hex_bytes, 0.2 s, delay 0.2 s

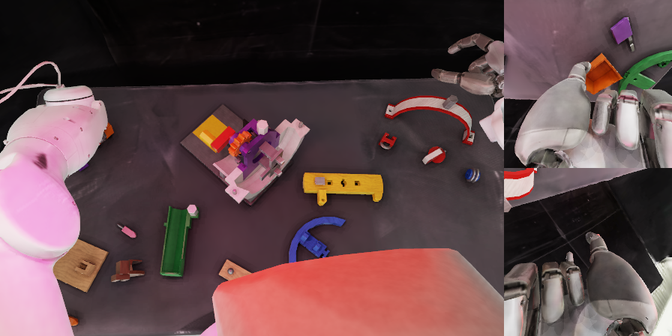R 391 588 456, -52 69 50, -64 8 -77, 52, tips -53 -64 201, -50 -126 201, -25 -78 96, -5 -81 91, 14 -87 81. L -386 758 391, -13 98 -16, -74 1 68, 52, tips -51 65 198, -52 129 199, -26 76 99, -5 79 94, 13 84 84. Camera 803, 0 93 37, 100 0 0

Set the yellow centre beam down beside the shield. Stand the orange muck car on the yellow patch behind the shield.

8008008008008008006BE80080080080080080080080080080080080080080080077F76D7227B87FC938971800800800800800800800800800800800800800800800
